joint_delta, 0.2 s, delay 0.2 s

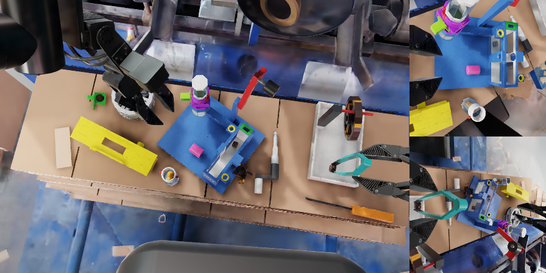R joints 90 -81 -62 -117 -36 -10 47, 303 -253 112, 13 74 -66, 99 -9 9, 40. L joints 81 128 54 -100 30 -1 -52, 372 153 37, -22 -41 -88, -88 48 0, 32. Camera 148 24 773, 25 4 -97, 16 -99 0

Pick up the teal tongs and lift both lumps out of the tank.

R528420548688508336513485 L500500500500500500500501
